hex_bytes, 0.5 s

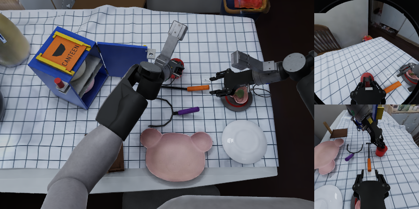R 197 798 389, -77 63 7, 10 0 100, 44. L 67 787 472, 34 71 62, 87 0 -49, 15. Camera 856, 0 93 37, 100 0 0

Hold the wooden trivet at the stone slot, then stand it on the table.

8008008008008008006198057FD7F27F87EF7F7A01
